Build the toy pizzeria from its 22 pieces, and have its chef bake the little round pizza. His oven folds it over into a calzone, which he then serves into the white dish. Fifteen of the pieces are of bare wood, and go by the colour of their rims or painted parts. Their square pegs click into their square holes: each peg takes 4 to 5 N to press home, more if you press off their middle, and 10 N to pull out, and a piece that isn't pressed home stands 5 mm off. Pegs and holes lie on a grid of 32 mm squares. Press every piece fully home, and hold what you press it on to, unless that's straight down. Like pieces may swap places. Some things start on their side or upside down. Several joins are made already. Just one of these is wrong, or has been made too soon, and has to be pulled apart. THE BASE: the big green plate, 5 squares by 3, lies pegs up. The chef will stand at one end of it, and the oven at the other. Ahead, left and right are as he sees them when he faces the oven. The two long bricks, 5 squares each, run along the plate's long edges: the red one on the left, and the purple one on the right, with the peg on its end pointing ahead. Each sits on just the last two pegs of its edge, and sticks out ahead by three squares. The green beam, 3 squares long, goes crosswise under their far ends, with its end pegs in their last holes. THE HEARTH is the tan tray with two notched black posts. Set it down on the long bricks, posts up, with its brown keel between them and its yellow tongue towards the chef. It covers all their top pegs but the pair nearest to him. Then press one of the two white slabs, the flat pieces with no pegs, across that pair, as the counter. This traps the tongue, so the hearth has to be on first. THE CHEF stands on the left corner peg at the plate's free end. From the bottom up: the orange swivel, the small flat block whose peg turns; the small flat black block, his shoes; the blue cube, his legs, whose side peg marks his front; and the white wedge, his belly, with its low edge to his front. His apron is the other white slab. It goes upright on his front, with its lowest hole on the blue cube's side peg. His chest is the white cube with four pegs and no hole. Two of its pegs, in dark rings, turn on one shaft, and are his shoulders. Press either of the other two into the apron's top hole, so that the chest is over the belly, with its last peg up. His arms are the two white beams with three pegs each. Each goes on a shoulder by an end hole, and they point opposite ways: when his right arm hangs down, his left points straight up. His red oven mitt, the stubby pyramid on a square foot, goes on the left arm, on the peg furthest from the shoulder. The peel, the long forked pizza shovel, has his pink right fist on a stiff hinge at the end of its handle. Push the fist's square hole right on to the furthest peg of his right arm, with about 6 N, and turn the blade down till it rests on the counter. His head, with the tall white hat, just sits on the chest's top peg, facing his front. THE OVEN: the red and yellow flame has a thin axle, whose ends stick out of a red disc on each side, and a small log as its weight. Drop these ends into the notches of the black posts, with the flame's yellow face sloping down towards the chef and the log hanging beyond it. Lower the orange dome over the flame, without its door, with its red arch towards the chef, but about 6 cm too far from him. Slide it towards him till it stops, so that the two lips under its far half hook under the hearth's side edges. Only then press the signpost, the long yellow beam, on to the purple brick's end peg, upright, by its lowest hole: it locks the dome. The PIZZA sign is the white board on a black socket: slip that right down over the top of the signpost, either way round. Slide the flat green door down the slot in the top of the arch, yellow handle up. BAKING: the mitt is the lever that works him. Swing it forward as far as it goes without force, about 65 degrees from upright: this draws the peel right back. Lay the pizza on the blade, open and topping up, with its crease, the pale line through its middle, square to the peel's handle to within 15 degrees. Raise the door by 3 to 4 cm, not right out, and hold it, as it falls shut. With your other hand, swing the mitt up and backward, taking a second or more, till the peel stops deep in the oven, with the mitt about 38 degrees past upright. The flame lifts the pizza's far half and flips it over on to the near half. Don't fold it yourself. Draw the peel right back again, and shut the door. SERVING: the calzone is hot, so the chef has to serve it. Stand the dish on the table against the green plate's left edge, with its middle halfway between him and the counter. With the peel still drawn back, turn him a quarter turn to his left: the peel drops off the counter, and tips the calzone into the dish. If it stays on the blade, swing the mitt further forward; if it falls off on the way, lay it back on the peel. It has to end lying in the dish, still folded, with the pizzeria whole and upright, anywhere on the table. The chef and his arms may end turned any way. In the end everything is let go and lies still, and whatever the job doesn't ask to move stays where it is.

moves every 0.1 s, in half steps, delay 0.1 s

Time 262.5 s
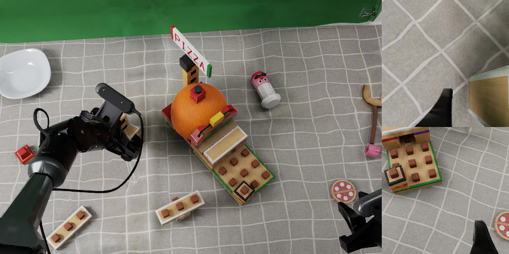C568 R567694294471571564591500541036 L464728339530587539580499440074

L510504503
L508502501
L506500498502504500460
L506500498502504500460
L506500496502504500476
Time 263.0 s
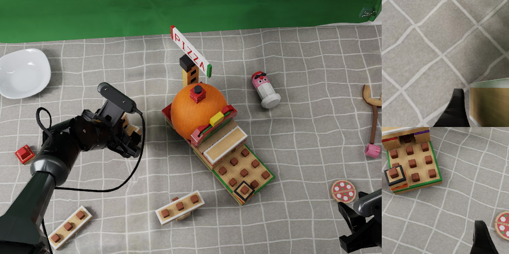C568 R567694294471571564591500541036 L464728340531586540579500439047

L504502496500502502488
L502502494500502502488
L504502494498502500488
L502494494
L502486494
L502470494
L502454494
L502460494
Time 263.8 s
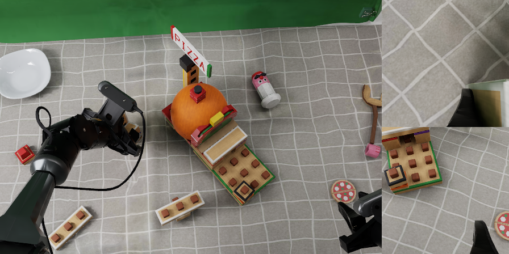C568 R567694294471571564591500541036 L465726341531586540579499439047

L501472492
L501486492
L501490492
L501490492
L501490492
L501490492
